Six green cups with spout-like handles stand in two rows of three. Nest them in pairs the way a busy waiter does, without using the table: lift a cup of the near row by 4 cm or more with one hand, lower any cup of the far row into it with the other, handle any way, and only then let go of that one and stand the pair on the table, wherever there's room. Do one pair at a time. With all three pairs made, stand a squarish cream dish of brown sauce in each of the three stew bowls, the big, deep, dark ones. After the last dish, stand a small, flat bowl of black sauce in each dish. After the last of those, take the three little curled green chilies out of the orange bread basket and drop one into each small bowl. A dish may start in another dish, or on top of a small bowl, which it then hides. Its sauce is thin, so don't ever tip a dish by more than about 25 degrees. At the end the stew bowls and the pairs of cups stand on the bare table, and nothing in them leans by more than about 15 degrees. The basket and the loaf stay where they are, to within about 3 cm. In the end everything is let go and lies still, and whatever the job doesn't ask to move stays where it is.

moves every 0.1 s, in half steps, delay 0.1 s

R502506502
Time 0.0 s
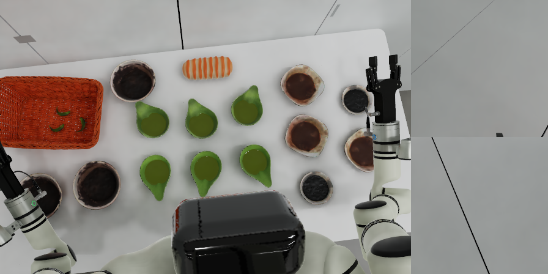C577 R599693342489465593588539525060e581679250 L379693293460457581580441508060e430679224

R504510502
R508502501
R506500501
hold
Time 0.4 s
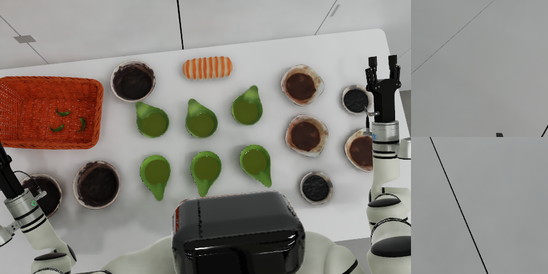C577 R599694342489465593588540525060e586677251 L379693293460457581580441508060e430679224

hold
hold
hold
L501498508502500496500e499500506
L507494531512502487500e496498522
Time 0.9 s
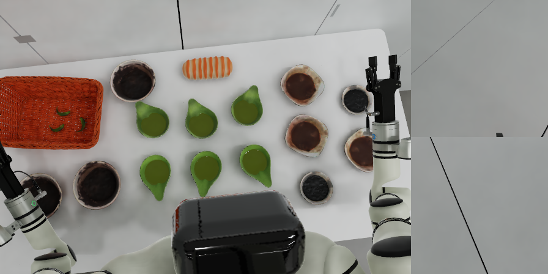C577 R599694342489466593588540525060e587677251 L380693294460456580580440508060e430679225

L513490560519504474500e493494542
L525492583524506463500e489488559
L535492597523508456500e488484567
L543494598521510456500e490480569
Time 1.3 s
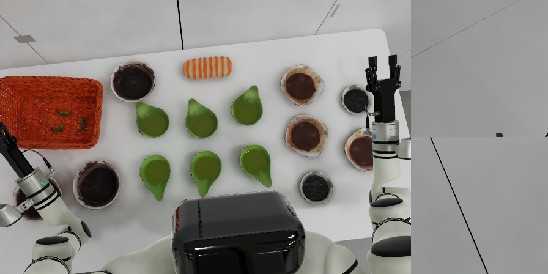C577 R599694342489466593588540525060e587677251 L383692306452456576565424497060e430678233

L546492590516512462500e503482563
L546502574510510469500e504484551
L533500548504508482500e504488533
L514498520501504494500e500494514
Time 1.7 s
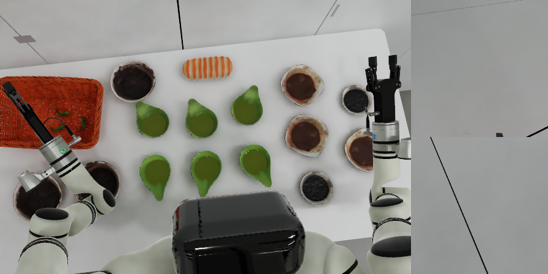C577 R599694342489466593588540525060e587677251 L392692322446462575543411485060e429674245

L502496504
L496496500
hold
hold
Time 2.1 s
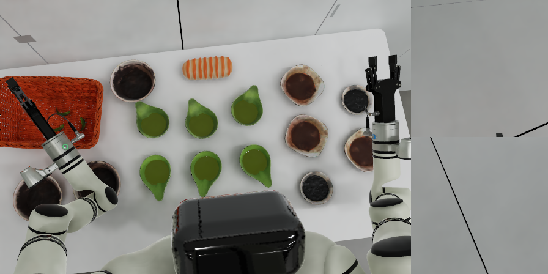C577 R599694342489466593588539525060e587677251 L393692324447462576542410485060e428673246

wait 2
R494504503500498504500e500500502
R479512510496496514500e501498506
R458520519495492526500e502496514
R437522525492488535500e502494520
R419526525489484541500e507490523
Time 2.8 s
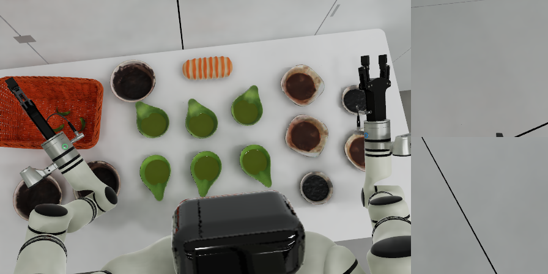C577 R593698344490467594581552527060e587677252 L393692324447462576542411485060e428673246

R417520523489484539500e509488523
R425512520490486535500e504490521
R432510512491488529500e500492518
R459502507496492518500e501496512
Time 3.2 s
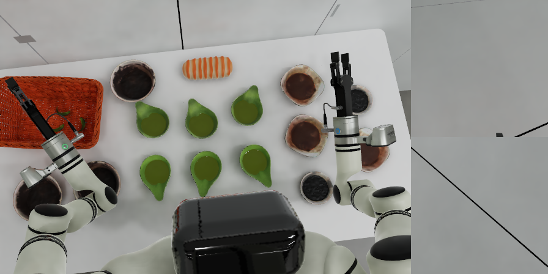C577 R577703348488472595561574530060e588675256 L393692324447462576542411485060e428673246

R485498506499498508500e498498504
R496500504
hold
hold
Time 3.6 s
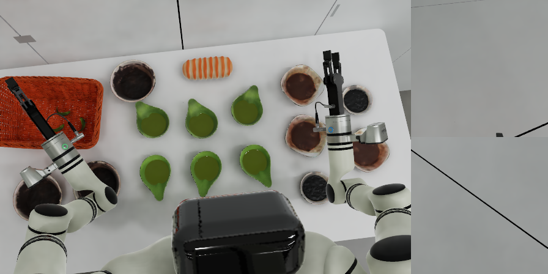C577 R573703348487472595556577530060e588674257 L393692324447462576542411485060e428673246

hold
R486500500492498499495 L515506494496504500500
R474500499484496496495 L528512487490510499500
R464496500473492491486 L554526470478524501495
R452498501463490490488 L575536456468534502495
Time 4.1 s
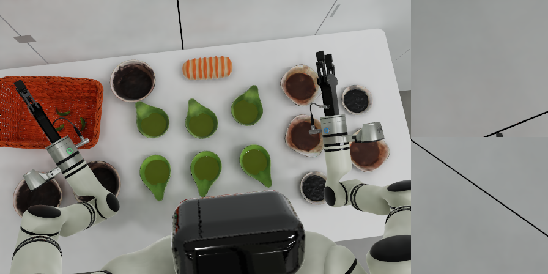C577 R568704348485482597557579524054e595669260 L399694322452467582541410488059e424672245

R438496499455486489478 L589542444460540501493
R428498496449484486483 L599544441457544503495
R418498493445484486490 L601546441457546503493
R413498488441484485500 L607548444456546501495e454458499
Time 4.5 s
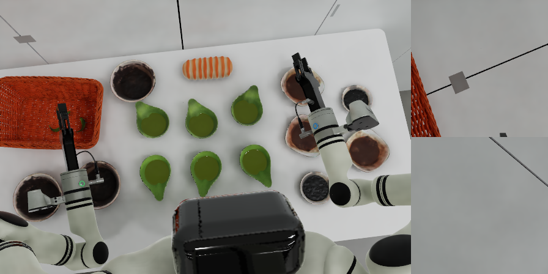C577 R553705346475518595562578501030e607650268 L420704311481494598541409503051e411665243

R406498473439482485500 L611546444455548503492e461456510
R406494463439482485500 L609548442455548503494
R407498447441482485500 L609548444456548501492
R407500437443482487500 L615546445456548501495
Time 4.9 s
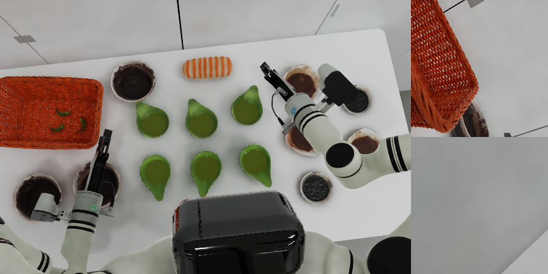C577 R534707338470561573572565475029e601627284 L444715298515528595546413518042e405656247

R413530434447482488500 L615546445457548503493
R418554438451484488500 L615548443455548503495
R425580433455486491500 L615548443455548503488
R425588435460486493500 L615546443456550501490
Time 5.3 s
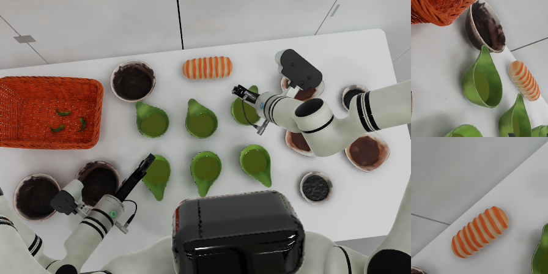C577 R519717325470586541581545462029e582610294 L468726285544557570556422529032e408646261

R441590439465490492500 L609542444460546501494
R444578445468492494500 L602538449464544502500
R460554461478494498500 L575526462474530501500
R471532475486498500500 L547516479486520500500
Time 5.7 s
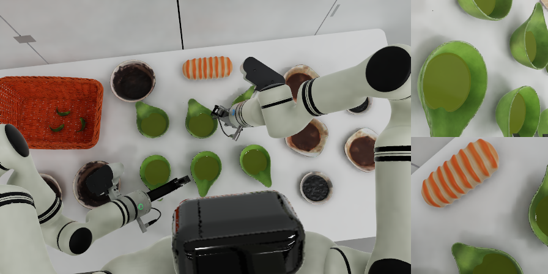C577 R508734314473595517586531459029e563613298 L488735274559573535566431531025e421637276

R489516489494498499500 L523508489492510499500
R496506496 L511500495
L504500498
hold
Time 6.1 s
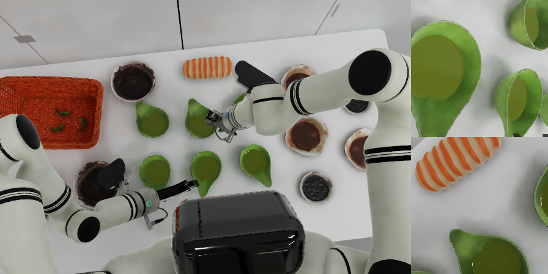C577 R506737312473596513586530459029e559615298 L492736272561574528568433530025e426634279

hold
L504500498
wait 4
R500514500 L502512500
R502528500 L502524500
R504550498498498500500 L506542499
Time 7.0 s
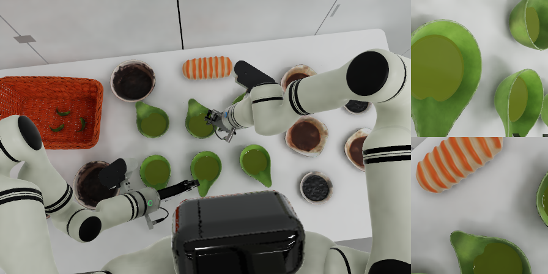C577 R506738312473595513586530459029e559617298 L492738273561574528568433530025e426636279

R502564500498496500500 L512554499
R499554494 L518546500
R495540491 L522532501
R494522495498500500494 L516516502
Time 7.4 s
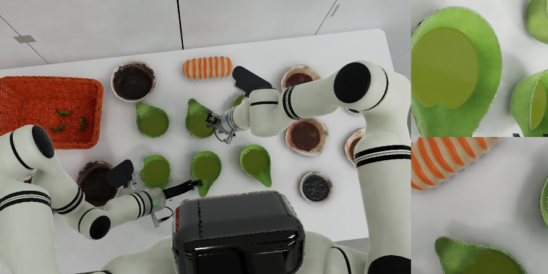C577 R506748313473596513587530461029e558626298 L495747274561574528568433530025e428643277

R497510494498502500494 L506508499
R498504498500502500484 L502504500500498500485
R502504500500500500487 L502502500500498500485
R502502500500500500482 L502500500500500500482
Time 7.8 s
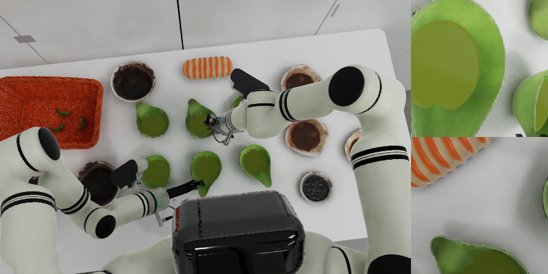C577 R505751313473596512587529461016e557628298 L496749274561574528568433531015e430644277

R500502498500502500488 L500500500500500500489
R500502498500500500495 L500500500500500500495
R500502496498498500495 L500500500500500500495
R500486498498500500495 L500500500500500500495
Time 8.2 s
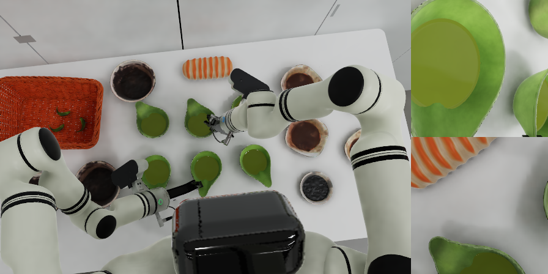C577 R505751313473596512587529461006e557628298 L496749274561574528568433531006e430645277

R502472500
R508438501502496500495
R517412496502490500495
R546406485504476500495 L500484500
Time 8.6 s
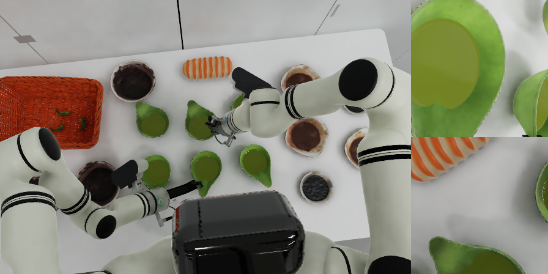C577 R506743310473596510588528462006e561621298 L496749274561574528568433531006e430644277

R570410472504466500495 L500470500
R578420469502466500495 L506446521502494500495
R572428472502470502495 L510430535502490500495
R555452480500480500495 L523444563502480500495
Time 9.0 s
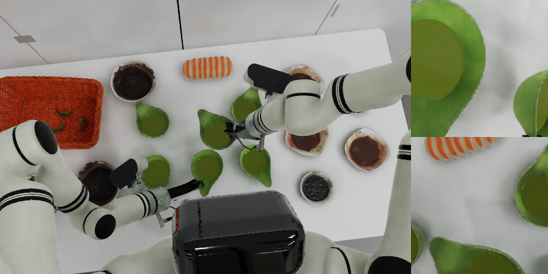C577 R519726302471596504595529487006e575606296 L498741274560574529567433533006e431640279

R535472492500492500495 L530468586502470502495
R515486496 L529484566502476500495
R506496499 L522494537500486500495
L508500517500492502495
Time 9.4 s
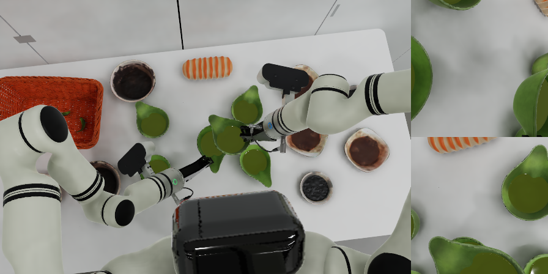C577 R525721300471596502595529494006e584602292 L503735288555574539560433543006e437633283

L503498506
hold
hold
hold
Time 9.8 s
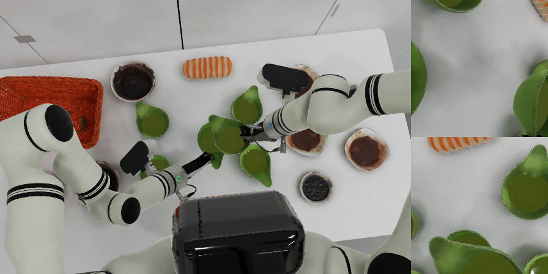C577 R525721300471596502595529494006e583602293 L504735290553574541559433545006e438633283

R483502504
R467504506
R451512506
R445520506
R462528502
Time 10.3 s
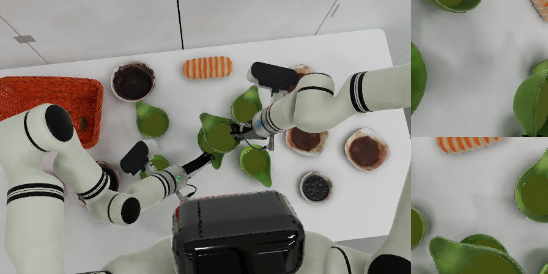C577 R518722301471596502595529493006e579605295 L504735290553574541560433545006e438633283

R480534498
R494534497
R498530498
R502516498500500500514
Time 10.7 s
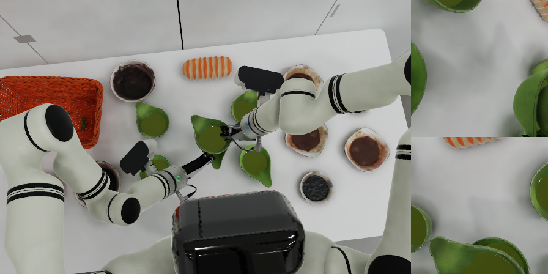C577 R514728301471596502595529494006e574610297 L504735290553574540560433545006e438633283

R502504498
R500498498500500500507
hold
R504488500
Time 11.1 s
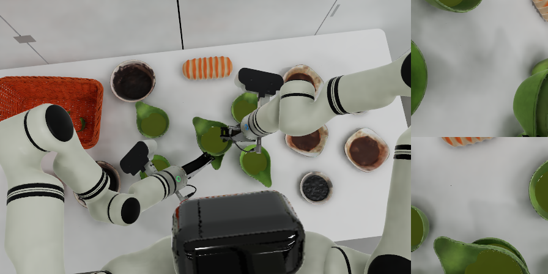C577 R514729301471596502595529494017e574610297 L504735290553574540560433545006e438633283

R508476501
R517466508
R524464515
R540492535500506498500 L500510500
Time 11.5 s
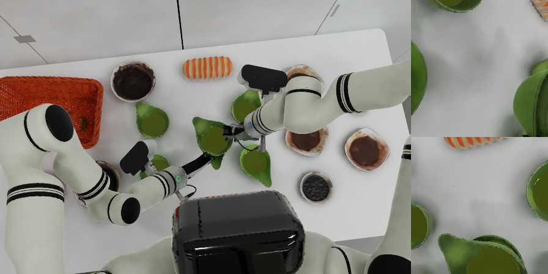C577 R516724301470595502595530495016e577608296 L504735290553574540560433545006e438633283

R553522548498508498500 L500522500
R567546562498512498513 L500542496
R575556569498514500513 L501554494
R572554561496512500509 L501550492
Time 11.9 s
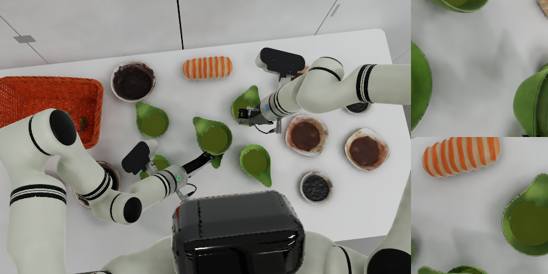C577 R527728314471596504595530492023e586613294 L504740291553574541560433544006e438637282

R563550549496510500500 L501540492
R541536529496508500500 L503528494
R527524513496506500500 L501522494
R510512503 L501512494498500498514
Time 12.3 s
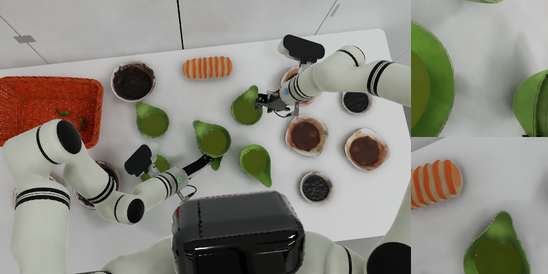C577 R538736324471596505595529486028e591624292 L504748291553574541560433544006e438643280

R504506498 L499504494
R498502496 L498500496498500500508
L496500498
L489492495
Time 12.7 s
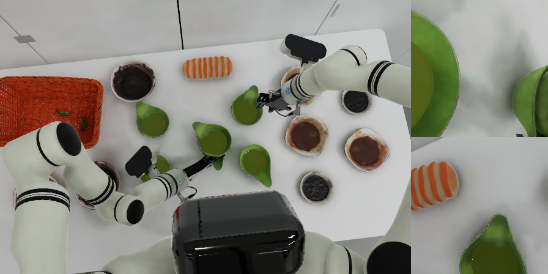C577 R538737325471596505595529486028e592625292 L504748290554574540559433544018e438644279

L483482490
L466472482
L453464474
L422472463500494502507
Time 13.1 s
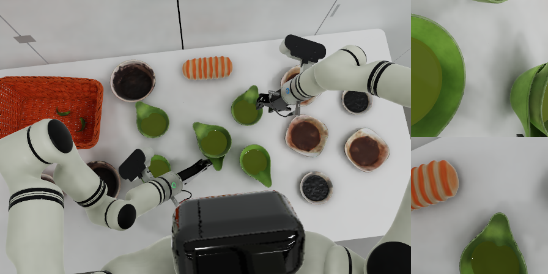C577 R538737324471596504595529486028e592625292 L500743286554574540559433544017e433642279

L401482454500490502507
L388488445498488500505
L387484447500490500500
L397488452500490502500
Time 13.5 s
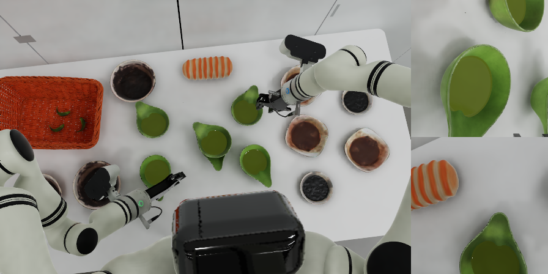C577 R538737324471596504595529486028e591625292 L480739276552574542558433546023e419640273

L412488458500490500500
L439492469498492500500
L458498481
L481498494
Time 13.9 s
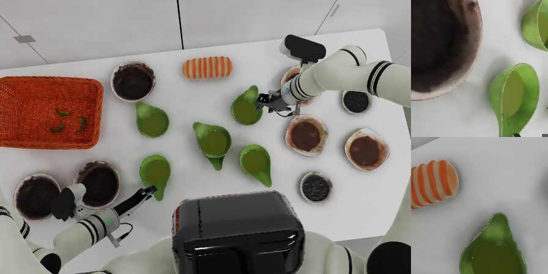C577 R538737324471596504595529486028e591625292 L465737268550574544555433549024e408639266

L490502497
hold
hold
R500514500 L498514500
R502528500 L498526500
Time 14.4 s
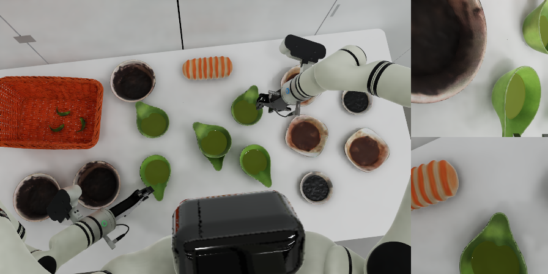C577 R538738324471596505595529485028e591626292 L464737268550574545555433549024e407639265

R500550496 L504542498
R496562496 L508556501
R491554493 L516548504
R489538493 L521534506
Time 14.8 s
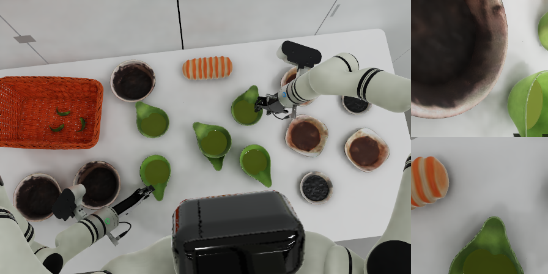C577 R538747325472596505595529485028e589633291 L464746269549574545556433549024e409644264

R494520497500498500494 L516518504
R498510498500498500494 L506508501
R500504500500500500484 L504506500500500500486
R500504498500500500487 L504504500500500500486
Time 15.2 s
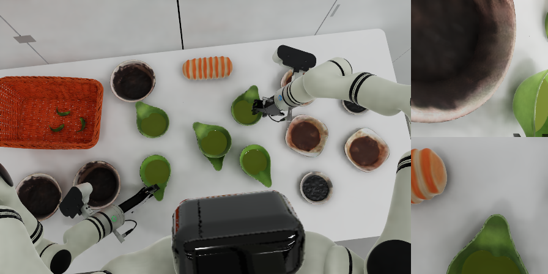C577 R537750325471596505595529486021e587637291 L466749270550574545555433550021e411647264

R502504498500500500482 L504502498498500500482
R502504498500500500489 L502502498498500500489
L502502498500500500494
L500502498500500500494
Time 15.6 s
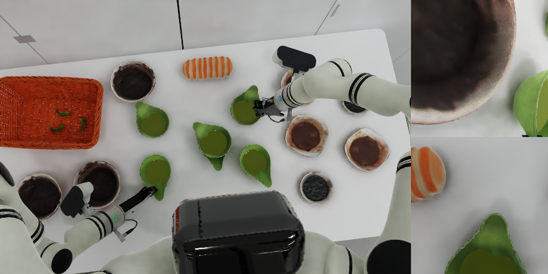C577 R537751324471596504595529485006e588637291 L466749270550574545556433549007e411647264

R502486500 L500486498500500500494
R502472500 L500472498
R496434500500498500496 L508448501
R490406497502494500496 L518432500500504500494
